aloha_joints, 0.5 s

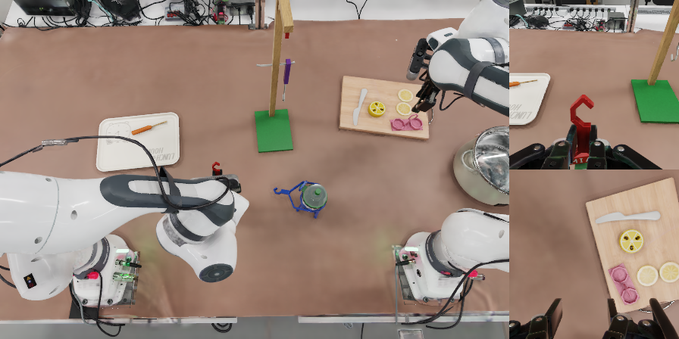R joints -8 -24 15 -143 8 121 -63, 415 -460 267, 0 1 -100, 92 -40 0, 50. L joints -63 -6 -25 -148 64 117 -137, 213 140 202, 82 10 -56, 11 -99 -1, 14. Camera -92 24 1045, 36 1 -93, 0 -100 -1
[-1.092, -0.096, -0.433, -2.582, 1.111, 2.040, -2.398, 0.16, -0.139, -0.412, 0.269, -2.495, 0.132, 2.109, -1.093, 0.59]

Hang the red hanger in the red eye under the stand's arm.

[-1.154, 0.001, -0.535, -2.520, 1.289, 1.665, -2.541, 0.00, -0.139, -0.412, 0.269, -2.495, 0.132, 2.109, -1.093, 0.59]
